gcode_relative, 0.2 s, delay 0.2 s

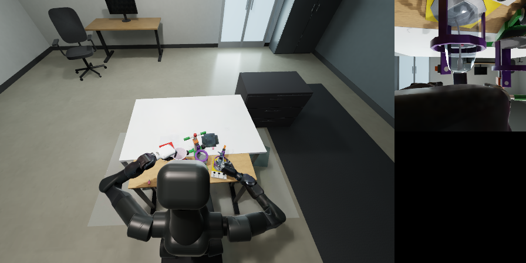R 446 -205 139, 91 23 -34, -25 97 0, 64, tips -55 81 168, -60 161 179, -50 91 113, -69 94 108, -86 95 101. L 407 125 245, 12 -15 -98, 63 -75 20, 4, tips -4 123 149, -3 154 158, 16 107 102, 27 112 103, 43 113 105. Camera -95 -35 1141, 63 1 -78, 2 -100 0

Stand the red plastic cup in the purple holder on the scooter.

T1 G91 G1 X0.0 Y0.0 Z0.0 A0.0 B0.0 C0.0 S62.1
T2 G91 G1 X13.6 Y-26.0 Z-2.6 A0.2 B0.3 C-1.8 S1.6
